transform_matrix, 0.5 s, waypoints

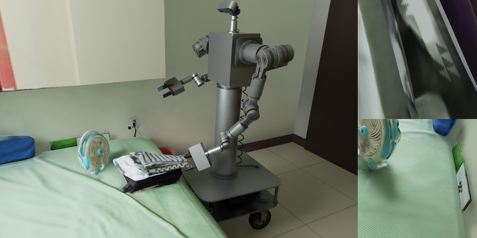R 316 -406 440, 93 1 -37, 13 -95 30, 82. L 318 65 106, 73 -47 -50, -26 49 -83, 82. Camera 855 1408 923, -33 -88 -34, -94 35 0
right matrix: 0.343 0.132 0.930 0.316 0.324 -0.946 0.014 -0.406 0.881 0.297 -0.368 0.440; gripper: 0.082
left matrix: -0.632 -0.255 0.732 0.318 -0.738 0.488 -0.466 0.065 -0.238 -0.835 -0.497 0.106; gripper: 0.082

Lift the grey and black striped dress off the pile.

left matrix: -0.636 -0.246 0.732 0.320 -0.733 0.488 -0.473 0.062 -0.241 -0.837 -0.491 0.109; gripper: 0.013
